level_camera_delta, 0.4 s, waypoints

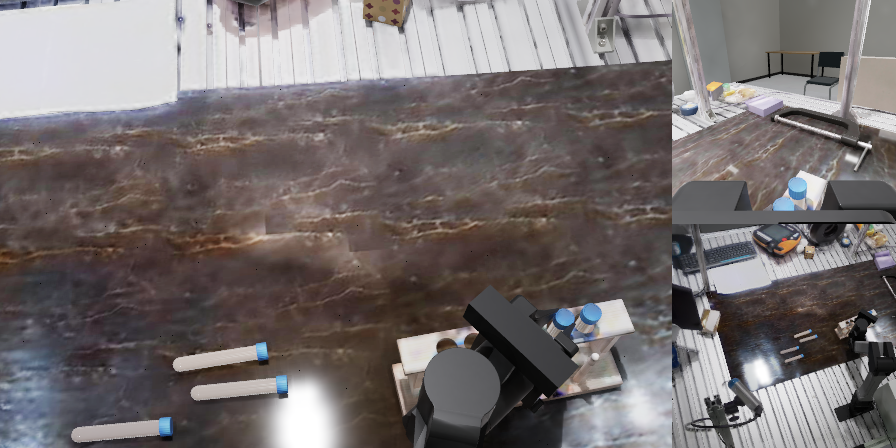R 217 700 295, 74 5 67, 67 2 -74, 15. Camera 805, 0 86 50, 100 0 0

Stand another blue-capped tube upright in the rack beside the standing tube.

R500499500501500500518
